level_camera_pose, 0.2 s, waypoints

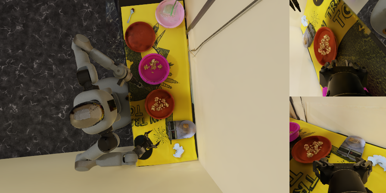R 95 1863 -361, 67 59 45, 58 -3 -82, 102. L -16 1919 16, 56 73 -38, -61 68 41, 36. Camera 1994, 0 100 -3, 100 0 0
R524966160567559545558497418102 L496980254556573462439568541036

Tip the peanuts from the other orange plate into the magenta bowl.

L501976246553573456444568546036
